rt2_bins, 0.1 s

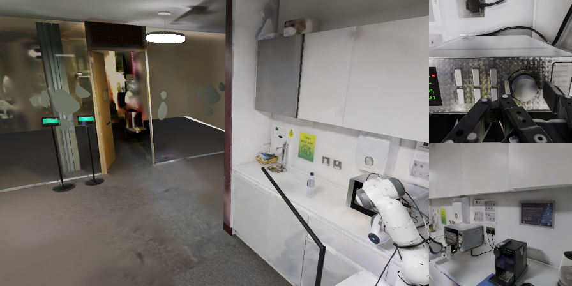R 281 -501 87, 3 -100 -1, 2 1 -100, 44. Camera -409 1308 1060, 84 -47 -27, -49 -87 0

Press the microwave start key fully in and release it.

0 125 133 133 123 129 128 243
